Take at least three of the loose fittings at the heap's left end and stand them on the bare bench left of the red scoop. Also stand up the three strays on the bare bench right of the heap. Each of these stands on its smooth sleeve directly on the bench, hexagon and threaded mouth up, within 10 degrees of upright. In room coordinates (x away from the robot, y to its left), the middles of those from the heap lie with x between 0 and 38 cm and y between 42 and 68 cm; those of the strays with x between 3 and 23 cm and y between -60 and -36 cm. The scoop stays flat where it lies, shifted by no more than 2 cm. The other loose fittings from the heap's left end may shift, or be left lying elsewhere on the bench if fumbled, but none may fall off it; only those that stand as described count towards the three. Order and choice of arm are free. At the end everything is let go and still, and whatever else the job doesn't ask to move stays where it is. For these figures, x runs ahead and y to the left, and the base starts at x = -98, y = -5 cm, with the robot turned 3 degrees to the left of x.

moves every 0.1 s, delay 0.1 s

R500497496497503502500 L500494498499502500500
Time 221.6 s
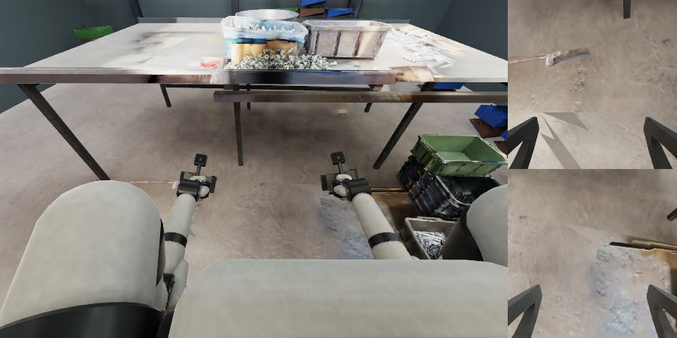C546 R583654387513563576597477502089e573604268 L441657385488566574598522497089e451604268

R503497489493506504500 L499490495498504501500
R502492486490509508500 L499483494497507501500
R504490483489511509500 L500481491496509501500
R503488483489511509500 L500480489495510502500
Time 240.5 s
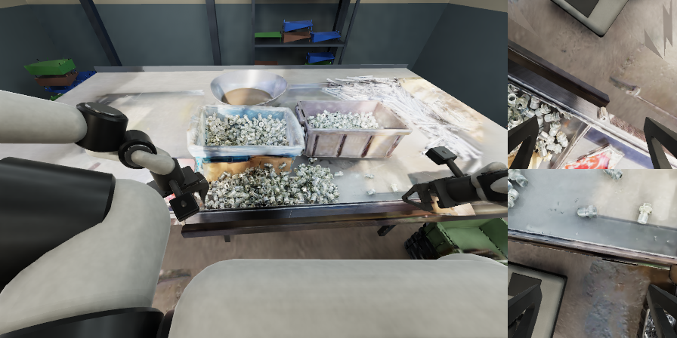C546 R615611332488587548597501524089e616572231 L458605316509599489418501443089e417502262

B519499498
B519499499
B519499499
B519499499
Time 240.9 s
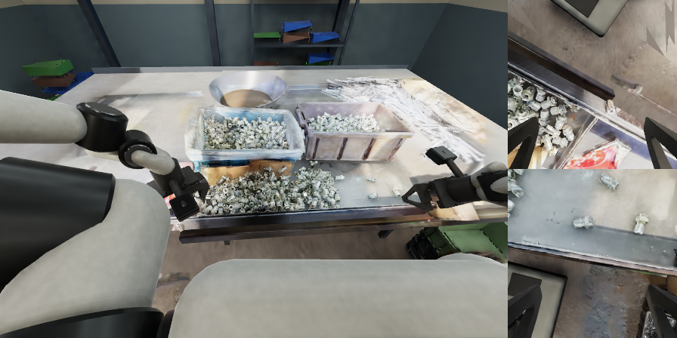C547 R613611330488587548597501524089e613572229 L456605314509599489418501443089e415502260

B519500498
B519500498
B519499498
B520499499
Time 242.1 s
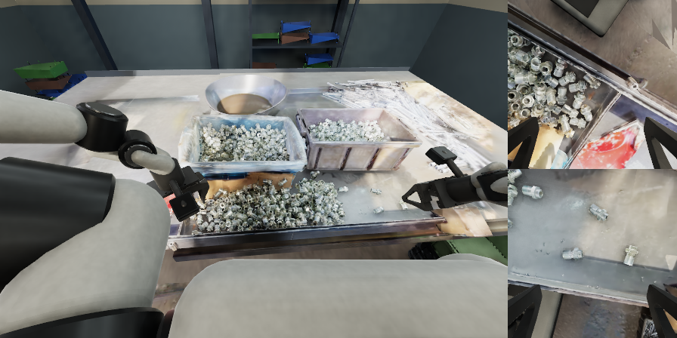C546 R614611329488587548597501524089e615572227 L457606313509599489418501443089e416503259

B519499498
B519499498
B514499499
B509499500
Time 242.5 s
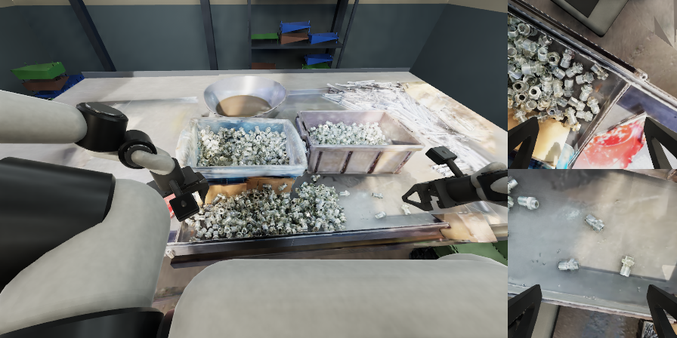C546 R614612333488587548597501524089e615573231 L457606317509599489418501443089e416503263

hold
hold
hold
hold
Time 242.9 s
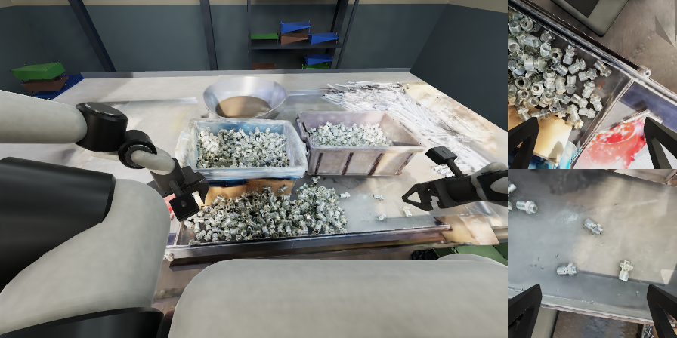C546 R618613330487587547597501526089e620573229 L461607312509599489419501441089e420505256

R503502501495501498460 L500504501502502502460
R506505503491503497460 L499509502505505504460
R508505505487505496460 L501513502508507504460e477543481
R510503508485506496480 L509511507511509503472
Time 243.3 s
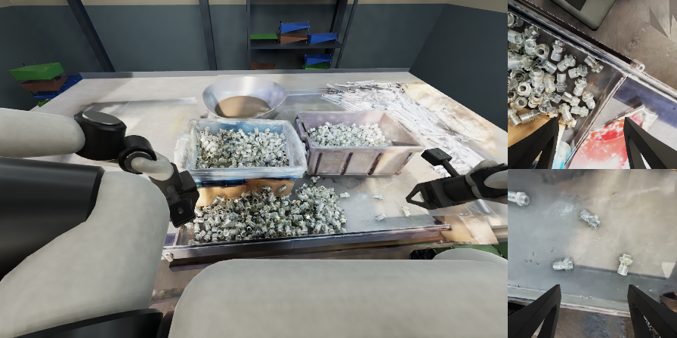C546 R619616330489591539597501523048e622571234 L459611310504599490417498445046e417510253

R512502510484506496500 L504507515514509505487
R515500512485506496500e514452543 L501512511512509505500
R515500512486506496500e513424546 L503516507511510504500
R519500512486506495500 L503519506511509504500
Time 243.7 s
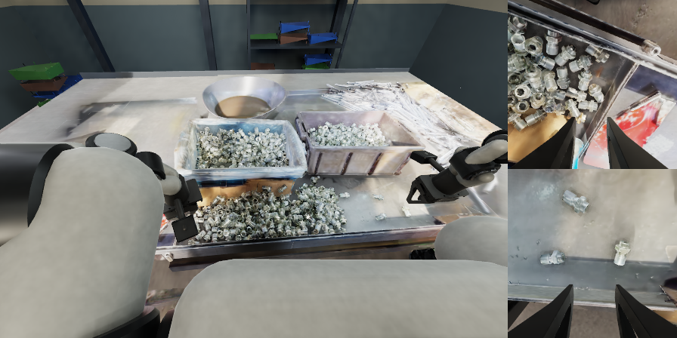C546 R622622332494598516599504514035e626561250 L458617313495600506410498456025e414519250

R519499512485506495500e488491546 L503517505512509503500
R511500520485506497500e480505552 L504515505512510502500
R497503520484505501500e474489558 L503513504511509502500
R495501520485505501500 L503512503510507502500
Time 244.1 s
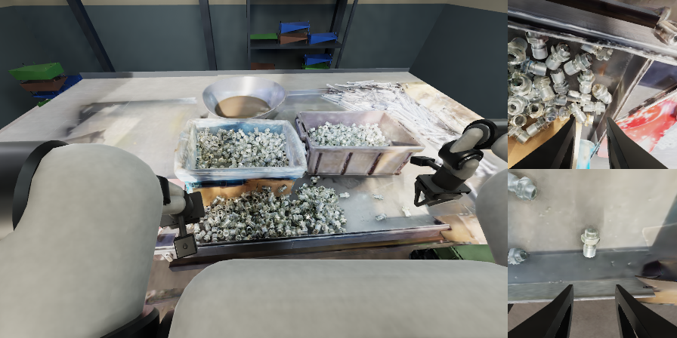C546 R630628332501599488600500503035e621551269 L458625315491596525405499469025e414524250

R497496519490504500500 L503513500507506501500
R496495517493503500500 L504513499505505501500
R493498509495502501500 L503508499502502500500
R492503504 L504507497
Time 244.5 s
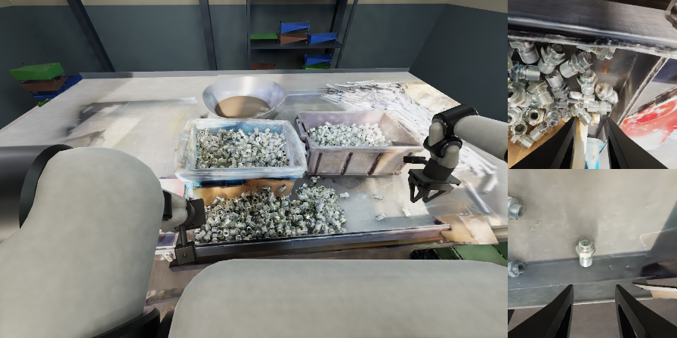C546 R631628336501597477600499498035e612545283 L458629316490594533403499475025e413526250

R495505502e492493508 L502505499
R498507501e492492507 L501506500
R498506504 L500506500
R496504506 L501505501e504501502
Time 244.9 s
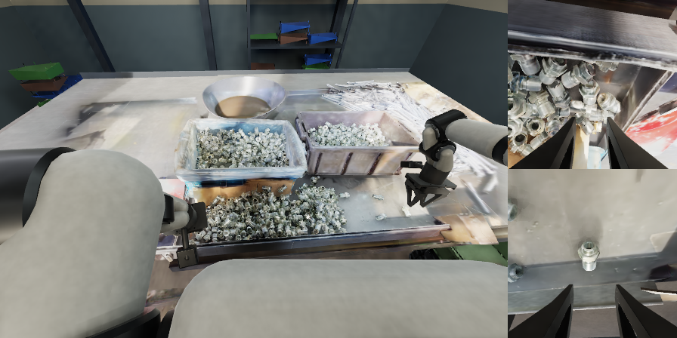C546 R631632336499597474600500497035e608544287 L459632315491594532403499475025e413528250

R495507503 L500505501e505499503
R498505502e493494506 L502498508503501500500
R499503501e493493505 L503491516505502500500
R497499504 L503496504
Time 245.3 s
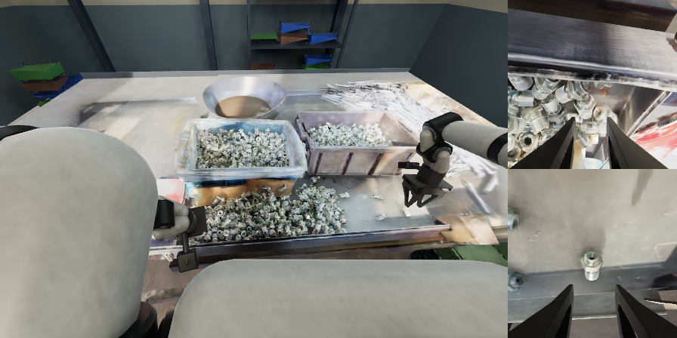C546 R630634335499596474600500497035e607544288 L458634314491594531403499474025e414529251

R496496507 L503498500
R495499504 L502498501
R496500503
R498499502
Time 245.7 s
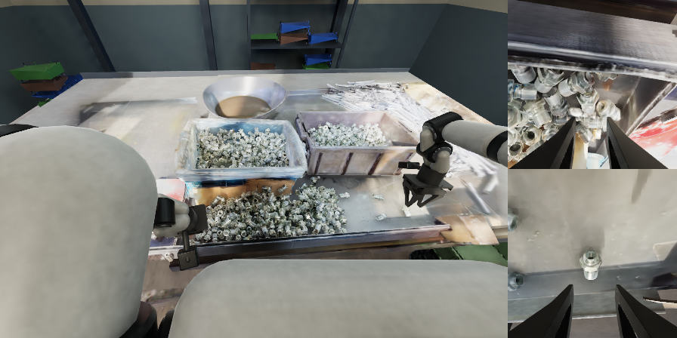C546 R630634336500597474600500497035e606543289 L459634315491594532403499475025e414529251

R499499502
hold
hold
hold
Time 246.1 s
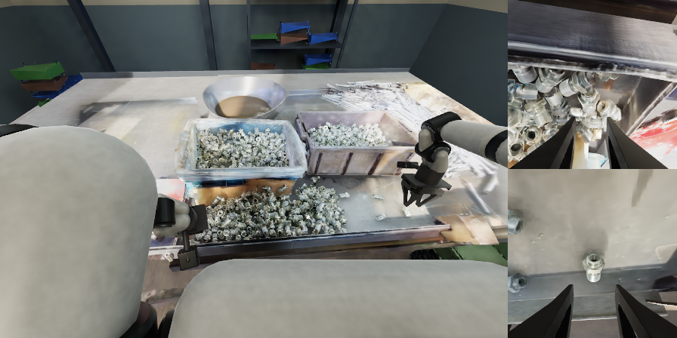C546 R630634336500597475600500497035e606543289 L459634315491594532403500475025e414529251

hold
hold
hold
hold
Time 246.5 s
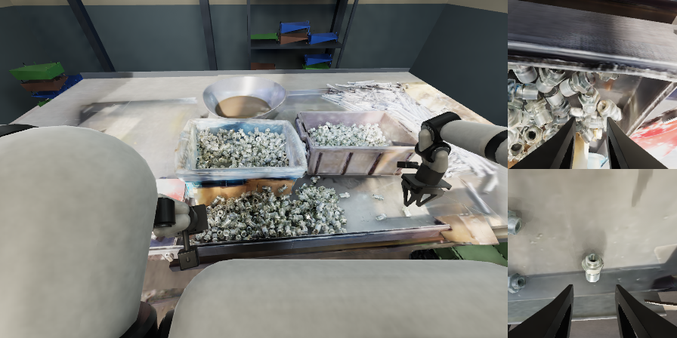C546 R630634336500597475600499498035e606544289 L459634315491594532403500475025e414529251

R499502502501501500500 L500503501500499500500
R498506503500503501500 L501506503
R498508502 L500508502
R498510498 L498508501
R498510499 L497508500
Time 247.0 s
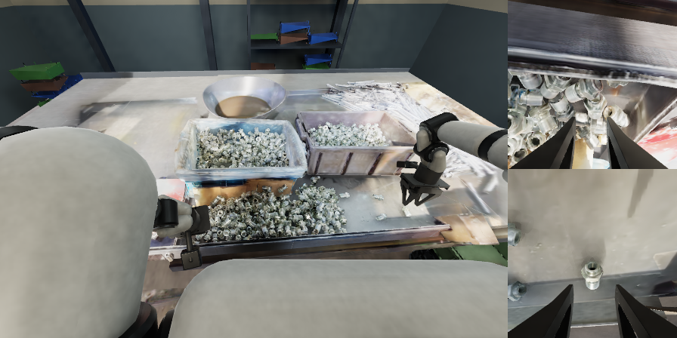C546 R630635338499597475600500496035e604545291 L460636316492594532403500475025e414531252

R500509498e492498506 L498509500
R499506497e492495506 L498505500
R496504499 L498505500e503498505
R497502504 L497505501e504498505
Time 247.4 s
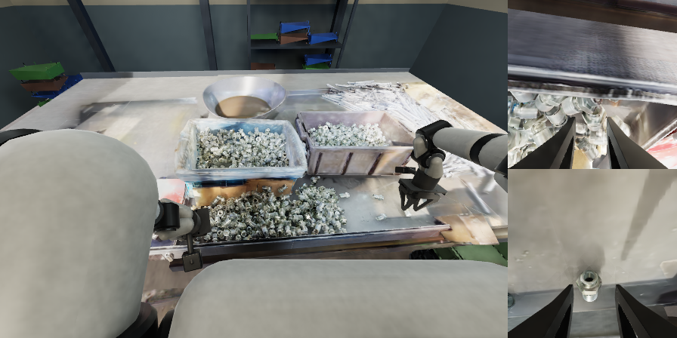C546 R630639336500597474600499495035e602546293 L460639316492594532403500475025e414533253

R498504501 L499504501
R500504499 L501503500
R500505498 L499504499
R499505498e493497504 L498505499
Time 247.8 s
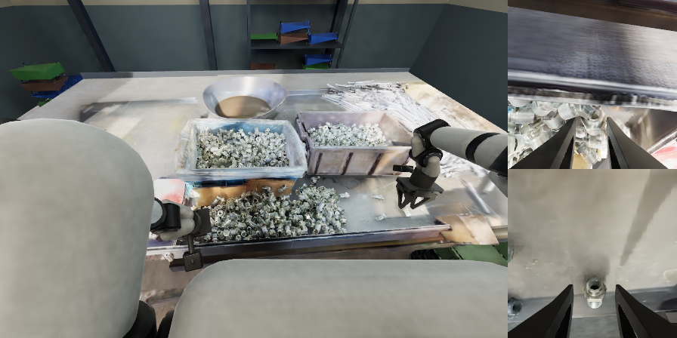C546 R630640338499597476600500496035e600546294 L460640316492594533403500475025e415533255

R499504498e492496505 L499504498
R498501499500500501465 L499503497500499500475
R496498503501500501465 L498502497500499500475
R498498500500501500478 L498502497499499500481
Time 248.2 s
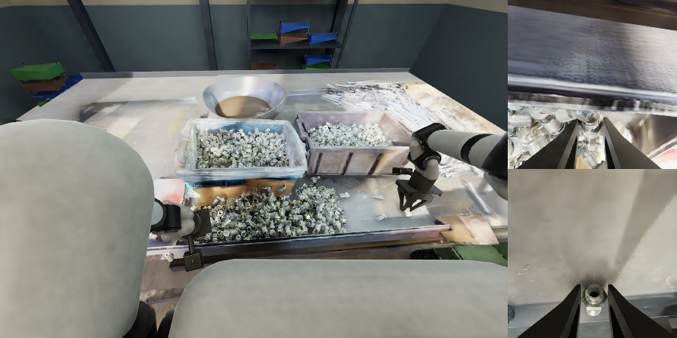C546 R630642337499597475600500496022e598546295 L460641317491594534403500475020e415534255

R500499498500501500480 L499502496499499500481
R501499498500500500480 L498502496499499501481
R501499498500500500480 L498502496
R501499499 L499502496
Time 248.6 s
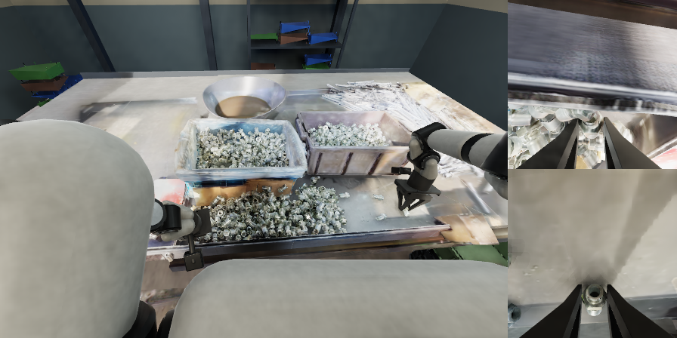C546 R629642338498597475600501496021e599546295 L460641317491594534403500474020e415534255

R502499499 L499502496
R502499499 L499501496
R502498499 L499501496
L499501496
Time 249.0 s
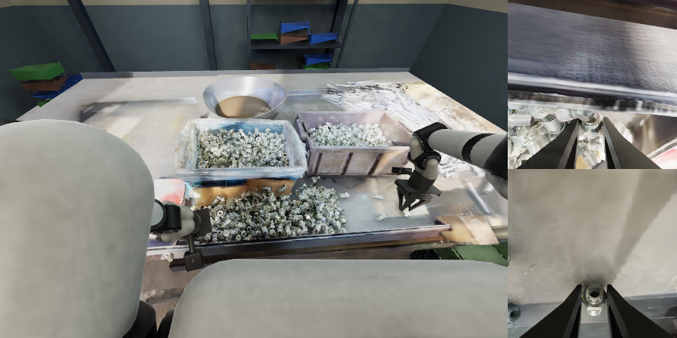C546 R629642337498597475600500495021e599546295 L460641317491594534403501474020e415534255

L499501497
L500501498
L499501498
R499496501 L499496498
R499492500 L499491498
R500489500 L501479499
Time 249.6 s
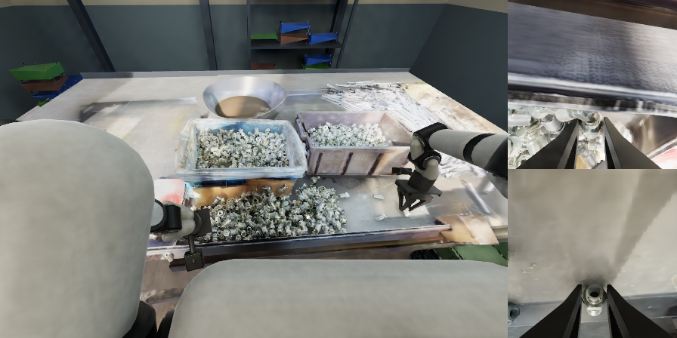C546 R629642337498597476600501496021e599545294 L460641317491594534404500474020e415534255

R502488501502500499490 L501469501
R503491500504500499490 L499470506499496499490
R503492499506500499490e514486486 L496478505496491498490
R505492500508500499490 L492481507494487497490
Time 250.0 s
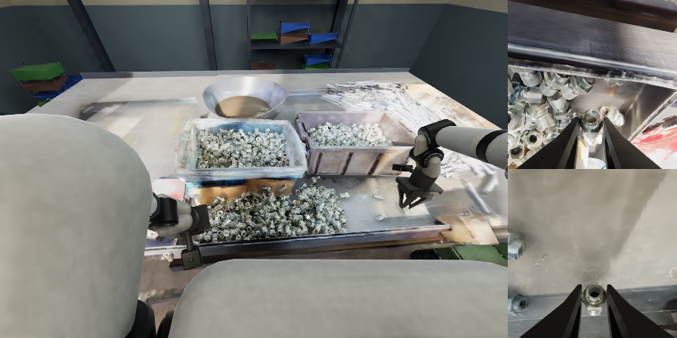C546 R628639338499598480600501497021e603542291 L460634314491595528405500469020e415528252

R505491503510500499490 L489479509493485497490
R505490505511499499490 L483479511493484497490
R505491502511499499490 L478482510493483496490
R506491503511500499490 L476485510493483495490
